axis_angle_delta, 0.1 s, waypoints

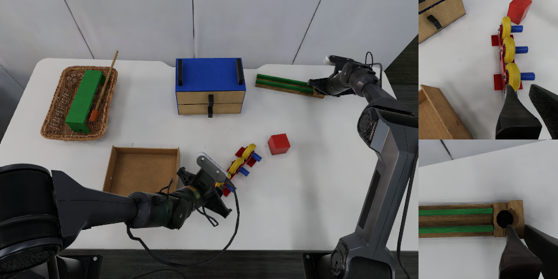R 577 -450 35, 45 -10 -89, -24 -97 -1, 19. L 209 -32 85, 48 -47 -74, -69 -73 2, 29. Camera 0 10 733, 47 -4 -88, -2 -100 3

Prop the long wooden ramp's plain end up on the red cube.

right position: -0.2 0.0 2.6; rotation: -0.99 0.15 -0.04 0.3; gripper: 0.0
left position: 0.0 0.0 0.0; rotation: 0.68 -0.73 0.07 0.3
